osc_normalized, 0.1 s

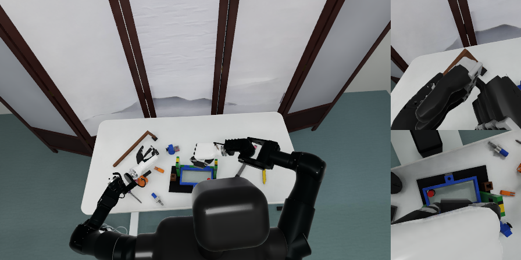R 377 12 212, -18 20 -96, 31 94 13, 47, tips -18 132 188, -13 188 188, -25 143 149, -46 148 144, -68 151 138. L 514 273 158, 93 26 -27, 17 -93 -32, 35, tips 44 115 189, 44 188 194, 49 130 148, 69 134 140, 89 138 129. Camera -104 41 1182, 57 -2 -82, -4 -100 -1

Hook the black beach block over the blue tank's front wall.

[-0.023, 0.035, -0.032, 0.001, 0.002, 0.021, 1.00, 0.000, 0.000, 0.000, 0.000, 0.000, 0.000, 0.000, 0.000, 0.000, 0.000, 0.000, 0.000, 0.000, 0.000, 0.000, 0.000, 0.000, 0.000, 0.000, 0.000, 0.000, 0.15, 0.000, 0.000, 0.000, 0.000, 0.000, 0.000, 0.000, 0.000, 0.000, 0.000, 0.000, 0.000, 0.000, 0.000, 0.000]
